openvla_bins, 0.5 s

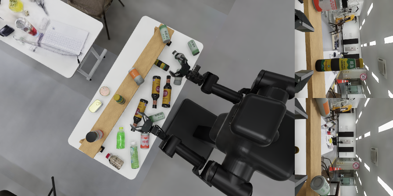R 167 -239 994, -85 -53 0, 53 -84 13, 107. L -87 131 937, -86 -52 4, 51 -83 20, 82. Camera 1124, 0 -14 -99

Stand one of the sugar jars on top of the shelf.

128 128 128 128 128 128 255 135 77 126 115 154 139 192
